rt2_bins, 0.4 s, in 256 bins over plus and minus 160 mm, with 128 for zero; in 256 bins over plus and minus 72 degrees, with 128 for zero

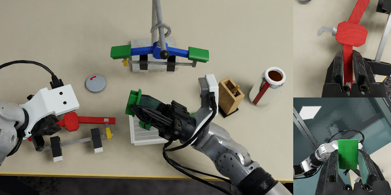R 301 16 201, 27 86 44, 85 0 -52, 27. L 318 197 58, 30 -31 -90, -87 -48 -12, 14. Camera 68 -2 670, 46 0 -89, 0 -100 0

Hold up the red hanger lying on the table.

0 125 125 128 114 122 127 255 126 118 161 142 111 110 255
